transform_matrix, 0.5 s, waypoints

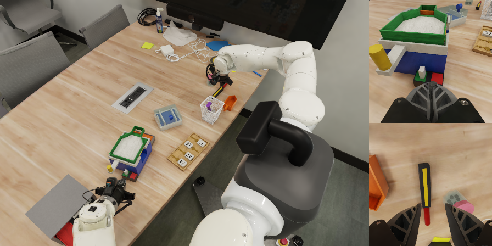R 407 -598 104, 20 -32 -93, 97 -7 23, 30. L 451 125 81, 34 -75 -57, -91 -41 0, 0. Camera 31 322 956, 34 -52 -78, -83 -56 1
right matrix: 0.140 0.969 0.202 0.407 0.946 -0.071 -0.316 -0.598 -0.292 0.235 -0.927 0.104; gripper: 0.030
left matrix: 0.231 -0.912 0.339 0.451 -0.520 -0.410 -0.750 0.125 0.822 -0.003 -0.569 0.081; gripper: 0.000

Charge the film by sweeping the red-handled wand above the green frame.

right matrix: 0.095 0.986 0.139 0.405 0.947 -0.046 -0.319 -0.611 -0.308 0.162 -0.937 0.084; gripper: 0.031
left matrix: 0.231 -0.912 0.339 0.452 -0.520 -0.410 -0.749 0.126 0.822 -0.003 -0.569 0.081
